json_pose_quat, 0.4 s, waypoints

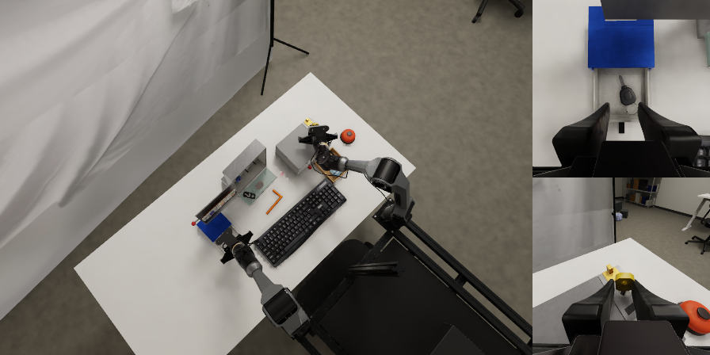R 495 -313 125, 69 -54 -48, -61 -79 2, 25. L 374 281 56, 37 2 -93, 3 -100 -1, 42. Camera 189 252 1434, 21 -19 -96, -68 -73 -1
{"right": {"position": [0.495, -0.313, 0.125], "rotation": [0.172, 0.817, -0.270, 0.478], "gripper": 0.025}, "left": {"position": [0.374, 0.281, 0.056], "rotation": [0.006, -0.982, -0.014, -0.187], "gripper": 0.042}}

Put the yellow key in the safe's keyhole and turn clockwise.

{"right": {"position": [0.494, -0.313, 0.124], "rotation": [0.172, 0.818, -0.271, 0.477], "gripper": 0.020}, "left": {"position": [0.375, 0.281, 0.055], "rotation": [0.005, -0.983, -0.026, -0.183], "gripper": 0.043}}
